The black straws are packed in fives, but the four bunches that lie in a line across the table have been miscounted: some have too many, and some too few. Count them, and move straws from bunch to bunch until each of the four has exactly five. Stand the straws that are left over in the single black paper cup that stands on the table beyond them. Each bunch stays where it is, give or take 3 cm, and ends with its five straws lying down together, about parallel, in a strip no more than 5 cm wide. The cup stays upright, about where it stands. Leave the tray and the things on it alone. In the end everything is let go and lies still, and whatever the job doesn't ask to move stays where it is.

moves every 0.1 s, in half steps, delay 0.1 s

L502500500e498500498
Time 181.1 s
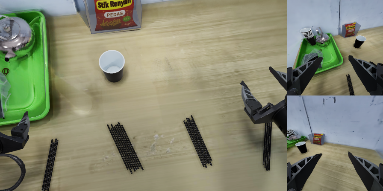C569 R574696336462528588592499540082e578689201 L427699315512560579599499486083e456690200

L506498503502500502500e495498494
L514498505502500504500e489498485
L522500506502502504500e484496479
L530502505503502506500e478494472
L534506501e475492466
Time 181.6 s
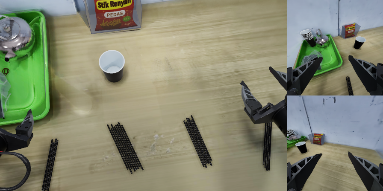C569 R574696336462528588592499540082e578689201 L429698317510558581599501486083e453690197

L545516496e473490464
L549522490496502504500e471486463
L554530482492502501500e469484461
L556536477492502499500e471484461
L555542469490502501500e473482464
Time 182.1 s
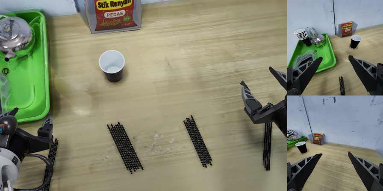C569 R574696336462528588592499540082e578689201 L440702315509559580599503487083e446687188

L553544462486502499500e475482466
L547542462486502499500e478484472
L539536467488502499500e482486476
L531530470490502499500e485488483
L518518481e491492489
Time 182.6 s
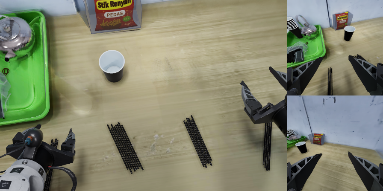C569 R574696336462528588592499540082e578689201 L451711307510567574599500487083e441683181

L509508491e497496494
L504502496
hold
hold
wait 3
L516510497486492499460
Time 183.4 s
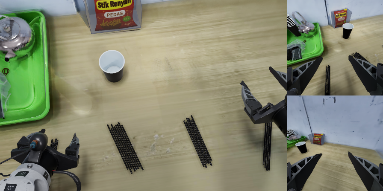C569 R574696336462528588592499540082e578689201 L453713305510568573599500486083e439682181

L535520495474484498460
L547522496468482501460
L551526494466480501466e457496601
L557532493464478501478e505518601
L563534491464474503491e554538595
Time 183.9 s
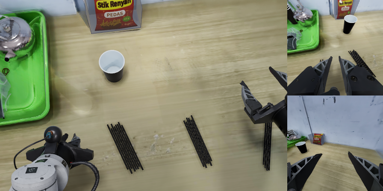C569 R574696336462528588592499540082e578689201 L460718304502581559600496501021e431681192

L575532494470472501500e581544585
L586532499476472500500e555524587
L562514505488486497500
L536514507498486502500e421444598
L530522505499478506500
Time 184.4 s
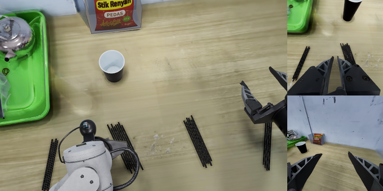C569 R574696336462528588592499540082e578689201 L476726301493591540597497524016e436683213

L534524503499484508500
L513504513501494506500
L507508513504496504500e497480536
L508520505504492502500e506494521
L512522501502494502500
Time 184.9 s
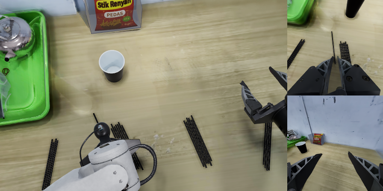C569 R574696336462528588592499540082e578689201 L482732301485591538593500537016e427673230

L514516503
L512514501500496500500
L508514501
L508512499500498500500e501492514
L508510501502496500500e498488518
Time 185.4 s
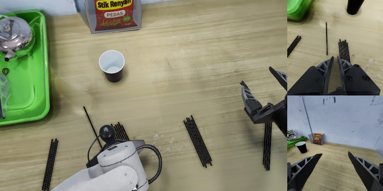C569 R574696336462528588592499540082e578689201 L484736300483591538592501540016e430674232

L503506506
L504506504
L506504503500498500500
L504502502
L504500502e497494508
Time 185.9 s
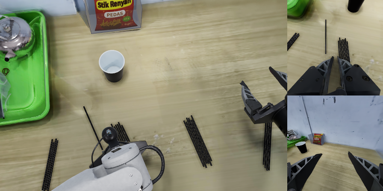C569 R574696336462528588592499540082e578689201 L485738300482591538591501542016e430673234

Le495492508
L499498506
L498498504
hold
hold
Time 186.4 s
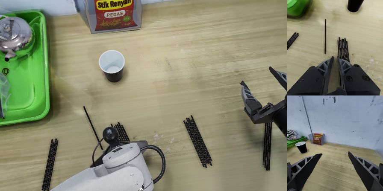C569 R574696336462528588592499540082e578689201 L485738300482591538591501542016e430672235

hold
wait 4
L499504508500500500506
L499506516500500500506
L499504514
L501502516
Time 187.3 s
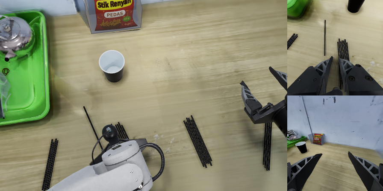C569 R574696336462528588592499540082e578689201 L485739302481591538591501542021e430672236

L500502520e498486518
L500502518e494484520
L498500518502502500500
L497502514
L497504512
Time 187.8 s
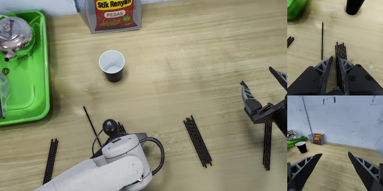C569 R574696336462528588592499540082e578689201 L485740306482591538591500542022e431670239

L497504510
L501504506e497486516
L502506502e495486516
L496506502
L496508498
